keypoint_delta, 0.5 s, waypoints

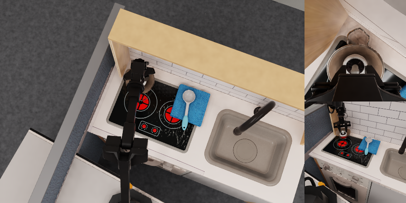R -39 1225 333, 1 100 1, 97 -1 24, 28. Camera 1270, 0 98 21, 100 0 0

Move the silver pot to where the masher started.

R502504500493500497502501499
